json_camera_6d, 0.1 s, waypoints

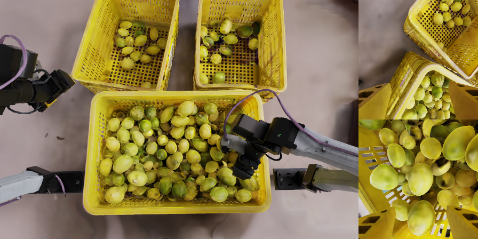R 198 153 743, -27 61 75, 39 -64 66, 62. L -360 -86 679, 12 -13 98, 79 -59 -17, 69. Camera 1070, 1 -22 -98
{"right": {"position": [0.198, 0.153, 0.743], "rotation": [-0.879, -0.473, 0.062, 0.391, -0.640, 0.661], "gripper": 0.062}, "left": {"position": [-0.360, -0.086, 0.679], "rotation": [-0.602, -0.798, -0.030, 0.790, -0.589, -0.173], "gripper": 0.069}}

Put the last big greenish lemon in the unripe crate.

{"right": {"position": [0.187, 0.182, 0.780], "rotation": [-0.880, -0.470, 0.068, 0.390, -0.635, 0.667], "gripper": 0.063}, "left": {"position": [-0.360, -0.085, 0.679], "rotation": [-0.600, -0.800, -0.030, 0.792, -0.588, -0.164], "gripper": 0.069}}
